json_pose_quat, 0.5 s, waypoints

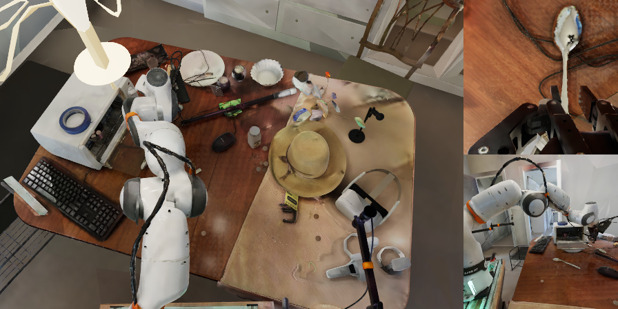R 856 134 90, 34 17 -93, -88 -30 -37, 28. Camera 39 -172 1251, 45 1 -89, -1 -100 -1
{"arm": {"position": [0.856, 0.134, 0.090], "rotation": [0.169, -0.802, 0.566, -0.090], "gripper": 0.028}}

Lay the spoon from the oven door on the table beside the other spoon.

{"arm": {"position": [0.874, 0.137, 0.060], "rotation": [0.172, -0.817, 0.539, -0.111], "gripper": 0.027}}
